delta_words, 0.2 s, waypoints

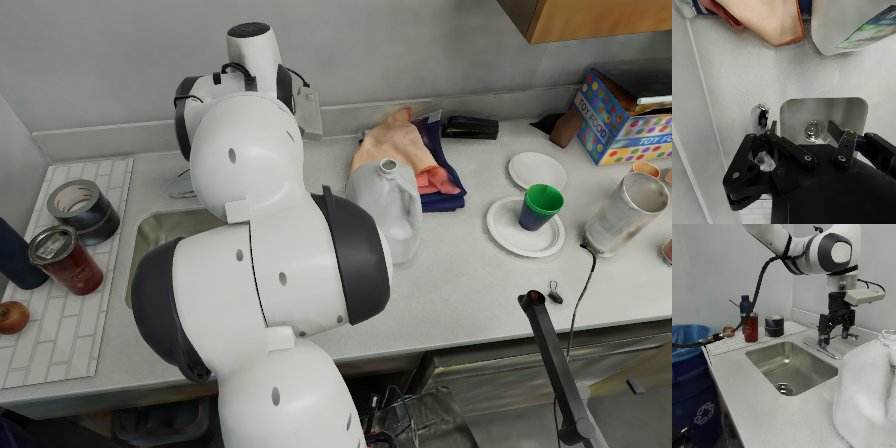R -127 701 645, 3 100 -1, 12 -1 -99, 88. Camera 824, 0 80 59, 100 0 0

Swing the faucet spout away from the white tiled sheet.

R left 2 up 4 away 17 tipaway 1 ccw 2 tipleft 1
